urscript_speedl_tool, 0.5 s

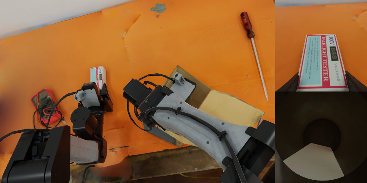R -16 670 168, 19 94 28, 83 0 -56, 43. L -286 684 260, -10 29 95, 99 0 11, 50. Camera 713, -19 93 32, 98 20 0

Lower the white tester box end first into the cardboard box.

speedl(in_tool([0.028, 0.000, -0.077, 0.00, 0.00, 0.00]), a=5) # right
rq_move(143) # right
speedl(in_tool([0.042, 0.007, -0.018, -0.03, -0.06, 0.03]), a=5) # left
rq_move(181) # left
